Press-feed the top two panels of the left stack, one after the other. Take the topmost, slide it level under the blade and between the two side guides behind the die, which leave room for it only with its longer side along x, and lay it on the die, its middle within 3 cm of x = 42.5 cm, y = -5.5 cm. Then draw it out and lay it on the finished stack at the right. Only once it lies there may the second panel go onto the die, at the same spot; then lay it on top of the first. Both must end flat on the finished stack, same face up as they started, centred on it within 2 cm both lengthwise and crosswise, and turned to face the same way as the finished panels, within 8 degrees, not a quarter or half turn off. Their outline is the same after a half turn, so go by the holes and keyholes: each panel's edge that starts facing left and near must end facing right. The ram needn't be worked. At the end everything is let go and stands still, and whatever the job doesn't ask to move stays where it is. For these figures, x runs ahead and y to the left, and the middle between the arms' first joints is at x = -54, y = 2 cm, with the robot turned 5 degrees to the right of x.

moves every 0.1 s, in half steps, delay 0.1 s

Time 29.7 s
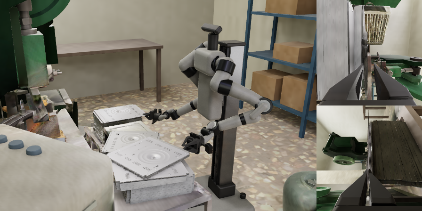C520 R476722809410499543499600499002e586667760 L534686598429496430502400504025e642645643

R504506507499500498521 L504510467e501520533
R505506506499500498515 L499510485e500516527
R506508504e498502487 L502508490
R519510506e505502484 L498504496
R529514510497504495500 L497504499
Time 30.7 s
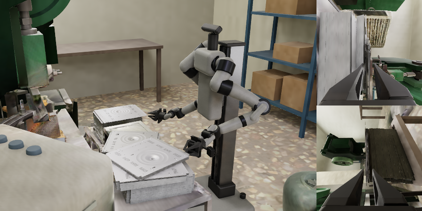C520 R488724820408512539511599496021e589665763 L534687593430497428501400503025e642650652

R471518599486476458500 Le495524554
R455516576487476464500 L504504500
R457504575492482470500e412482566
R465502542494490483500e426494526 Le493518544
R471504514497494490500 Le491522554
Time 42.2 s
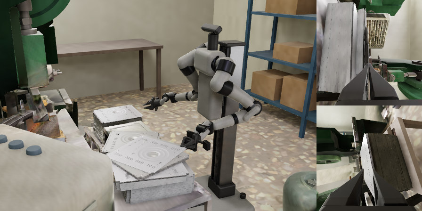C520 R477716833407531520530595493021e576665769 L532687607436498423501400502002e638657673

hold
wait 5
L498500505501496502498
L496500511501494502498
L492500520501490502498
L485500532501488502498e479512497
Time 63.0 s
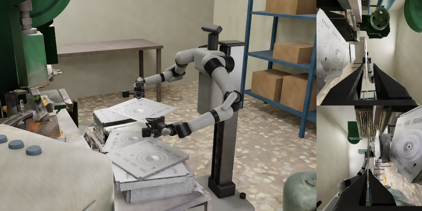C520 R475660714499501400500600501002e542638799 L488660630433495574503400496025e592626609

R497492499 L503508501
R497492499 L502508504
R499494498 L501506502
L506504495
L514504488
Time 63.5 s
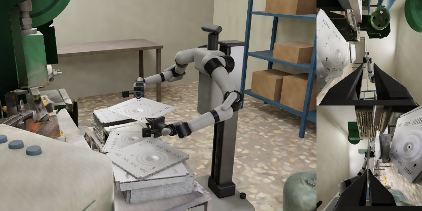C520 R474660714499500400500600500002e542638799 L488661630433496574503400497025e593625608

R493508508499504503498 L532504466
R487516515499508503498 L547502450
R480538528499516503498e521512501 L488496486497484504500
R478552533499522503498e529520499 L427492527494466510500
R467568559499532503498 L416486564494456514500
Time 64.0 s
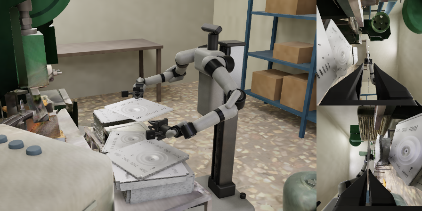C520 R470664719490498401496600499002e545640798 L485658624424496565508400503025e598625608

R461574575496540504498 L440504572497450508500
R460578591495548507498 L479530562502448499500
R467580601496548506498 L501532551504446500500
R474574611496550504498 L524536539504444500500
R479564615497552504498 L538538537506446499500
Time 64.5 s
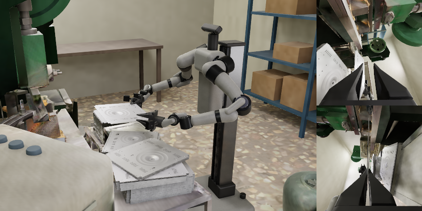C520 R458682747447492415488599498002e559649796 L478659636402490515512402513025e609638618

R488552620496554504498 L554542527510446497517
R497550624495554503498 L562540516510444497517e549574585
R507544626494556501498 L574544506513444498509e551566591
R511540626495558498498 L584546499515444499500
R521538619496558497498 L598552483514444497500
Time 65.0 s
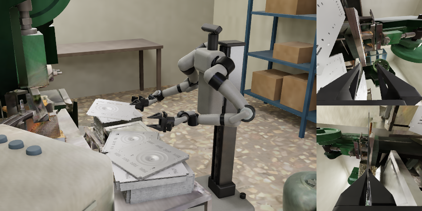C520 R457691779414487452485599500002e573656788 L496668635407491464505401512040e621652636

R530540615496558496498 L605552473514444497500
R538542599495558494498e554538424 L608556458513448498500
R540540585495556494498e543540412 L609554450512452501500
R544544567496556493498 L606552434509456500500e544494539
R549550558496556493498 L600544422507460501500e537490524
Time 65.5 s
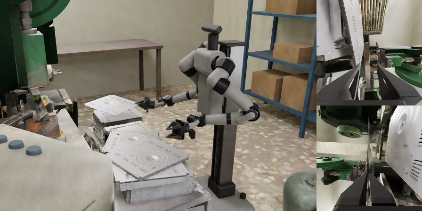C520 R465700803401489497489599501002e584663773 L520680623429497430501400504040e631656652

R552554541496554493498 L578532423503468501500
R551556526497550490498 L565528432503472501500
R539550503497538490498e499516413 L547524437503476501500
R530544492496528493498e490512425 L536520438501478502500
R514528493498520496498 L524516454500482500500
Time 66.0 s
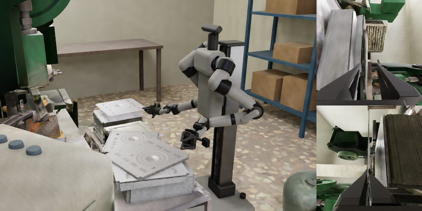C520 R477714810408497539496600500002e587668754 L535686604449498414501400502040e635656657

R509518500501516497498 L513510471500488500500
R501508493501506497498 L505502484
R496500491 L504500489
R493498490 L504502494
R493498490 L503502496
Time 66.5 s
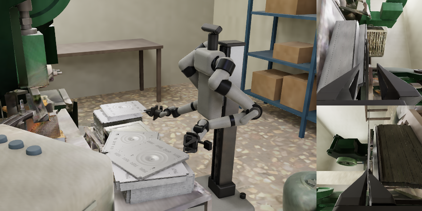C520 R479716811411497545497600500002e586668749 L536687602452498413501400502040e634657659

R493498490 L503502496
R493498490 L503500496
R495496494
R496496497
hold
hold
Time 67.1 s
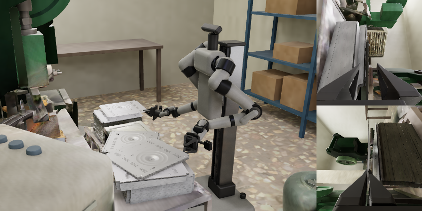C520 R478715810410498544498600501002e585669749 L536687601453498412501400502040e634657658

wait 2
R500508500 L500500491500502500500
R500516500 L499500485500504500500
R500530500498498496498 L496502484500508500500
R501538502 L493504486500508500500
R497530504 L496506484502508499500
R496522502499498498498 L496506484502510499500e509498509
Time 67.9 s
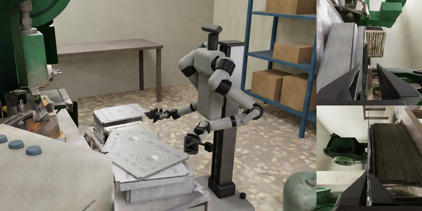C520 R478722810410499544499600500002e583669750 L536686596450497414502400503040e635657657

R497514499499498498521 L497504481501508497500e507500514
R502510499499498498521e493502495 L502512486503506496500
R504510500499498498515e494502492 L497510486504508498500
R509514505 L496510484504508498500
R523518506 L496510484503508496500e502504517
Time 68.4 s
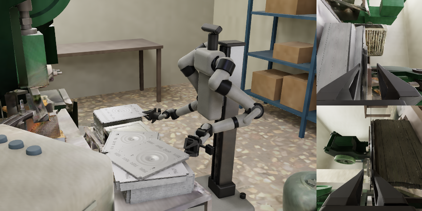C520 R476721810409498542498600500021e582669750 L535686590445495416503400504040e636656657

R533516508 L496510484503510496500e501508524
R556510515 L502510486502506499500
R578508522 L502512490503506496500
R564516558493496481500 L499510498
R541522587487488464500 L499508503e495510529
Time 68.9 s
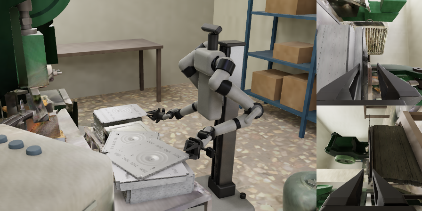C520 R487724813409504541504600497021e585668754 L534685585442495419502400504040e635657659

R502516608489480459500e476490588 L499510507e492514538
R475516608488476457500e441486603 L503510505
R461516584487480464500 L501510506
R452502570491482473500 L501508506
R464502545494488483500 L501508506e495508522
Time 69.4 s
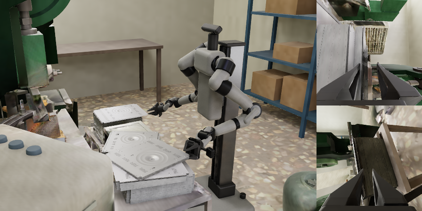C520 R482727838410539522538592491021e577664773 L534687586440497420501400503040e634659663

R476500523497494490500 L498504505e493510526
R488506499497496495500e475500499
R505512497e488504493
R511510504
R512510501
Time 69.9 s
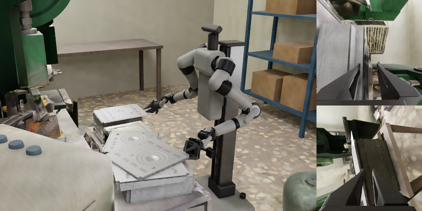C520 R478727839410541519540591492021e571662778 L534687586440497420501400503040e634659665

R512510501
R510510502
R509506505
R506504504
hold
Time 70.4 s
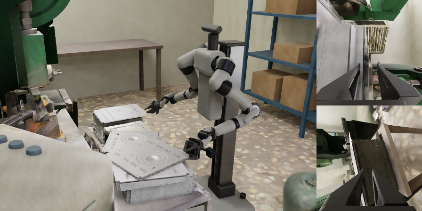C520 R479728839411542519541591491021e570662778 L534687586440497420501400503040e634659666

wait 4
R492500497
R486500494
R475498490
R469498486
R464502482
R466504481
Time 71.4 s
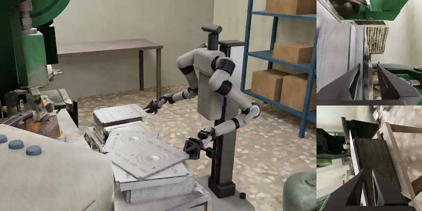C520 R474728838411542519541591492021e567662777 L534687586440497420501400503040e634659666

R467502483
R464500482
R464500482
R465500484
R470500484
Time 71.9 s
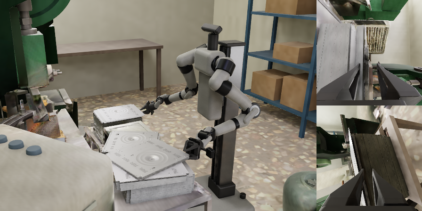C520 R467728835411542519541591491021e563662776 L534687586440497420501400503041e634659666

R473498486e477502489
R482498491
R488496495
R501496502
R507496505
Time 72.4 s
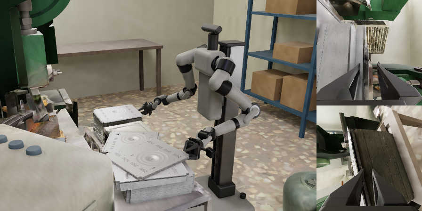C520 R465728833411543519542591491021e562662775 L534687586440497420501400503041e634659666

R527496514
R541496520
R552478515501502506500
R548454503503500514500
R532448489502500517500
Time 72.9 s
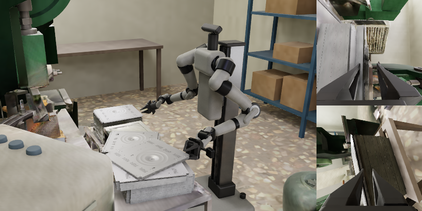C520 R474722836409537520536593493021e568664773 L534687586440497420501400503041e634659666

R526458480501502515500
R513470480499500512500
R505478488499500507500
R503486496
R499492498
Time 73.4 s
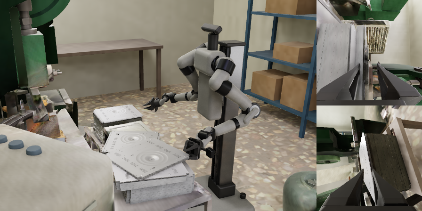C520 R477717833407531520531595494021e575665769 L534687586440497420501400503041e634659666

hold
hold
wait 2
L500504500
L500508500
L498504501501500502460
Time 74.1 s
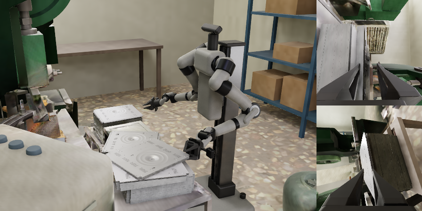C520 R477716833407531520530595493021e575665769 L535688586440498420500400502033e634660666

L496498502499500503460
L496496502499500503474
L496498502501500502490
L496498502501500502490
L496498502499500503490
L498500510500496500490
L502498517498494501490
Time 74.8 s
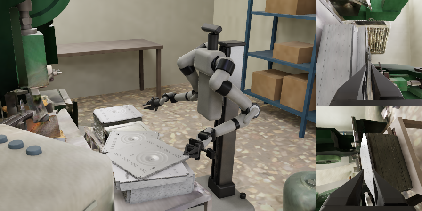C520 R477716833407531520530595493021e575665769 L535688586441497419501400503010e633660667

L503500528500490500490
L502498535501488502490
L503502532501488502490
L503502528500492500490
L500502518
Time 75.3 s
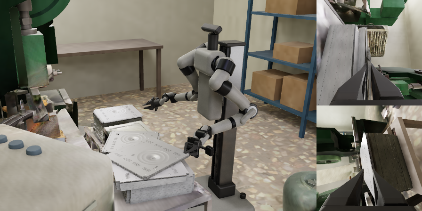C520 R477716833407531520530595493021e575665769 L536688592449497414501400503010e632661671

L501502511
L499502507
L499502507
L499502507500500500529
L499502507500500500529
L499502507503500501522
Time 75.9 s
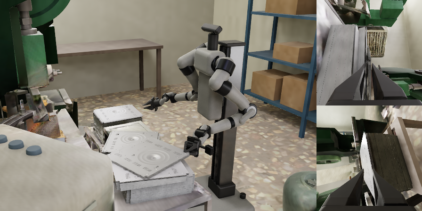C520 R477716833407531520530595493021e575665769 L536688593449497414501400503035e631661672

L500500504502500499505
hold
hold
hold
L500500509
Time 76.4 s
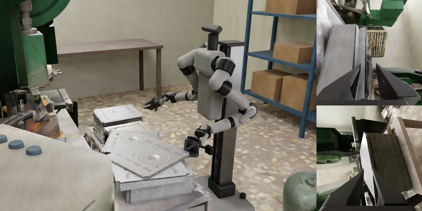C520 R477716833407531520530595493021e575665769 L536688593449497414501400503037e632661673

L500500518501498502500
L503502538501494502500
L506500553500492500500
L506496557498492501500
L509496554498492501500e506496508
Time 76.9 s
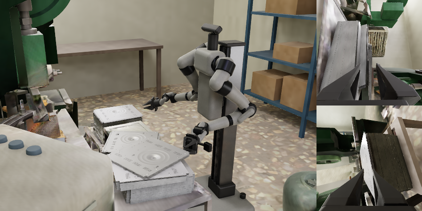C520 R477716833407531520530595493021e575665769 L536689605454498411500400502037e632661677

L506496539e507496492
L503494523
L502492508
L500496504
hold
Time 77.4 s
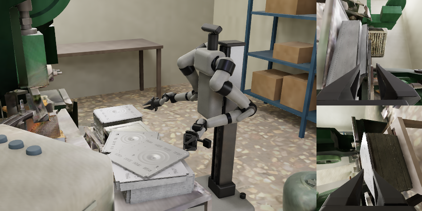C520 R477716833407531520530595493021e575665769 L537689610455498411500400502037e633660678

hold
hold
hold
hold
hold
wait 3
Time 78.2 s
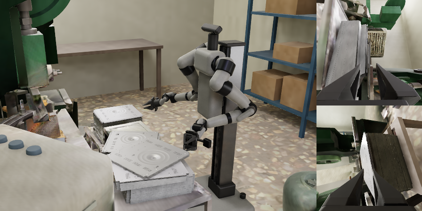C520 R477716833407531520530595493021e575665769 L537688610455498411501400502037e633660678

hold
hold
hold
hold
hold
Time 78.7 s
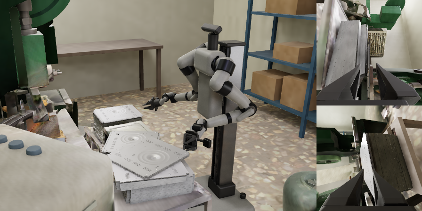C520 R477716833407531520530595493021e575665769 L537688610455498411501400502037e633660678

done
